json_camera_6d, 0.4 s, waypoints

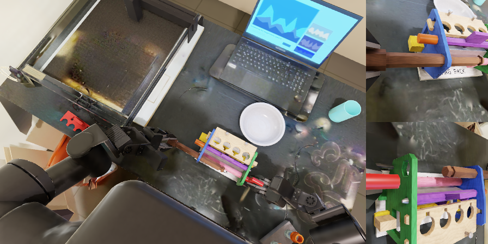R 253 217 813, -60 -13 79, 48 -84 23, 18. L -47 70 819, 64 7 76, -42 87 27, 31. Camera 899, 0 -28 -96
{"right": {"position": [0.253, 0.217, 0.813], "rotation": [-0.639, -0.520, -0.566, 0.482, -0.845, 0.232], "gripper": 0.018}, "left": {"position": [-0.047, 0.070, 0.819], "rotation": [0.640, 0.492, -0.590, -0.418, 0.868, 0.270], "gripper": 0.031}}

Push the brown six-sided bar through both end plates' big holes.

{"right": {"position": [0.253, 0.217, 0.813], "rotation": [-0.640, -0.520, -0.565, 0.483, -0.845, 0.231], "gripper": 0.000}, "left": {"position": [-0.025, 0.081, 0.815], "rotation": [0.640, 0.490, -0.592, -0.417, 0.869, 0.268], "gripper": 0.000}}
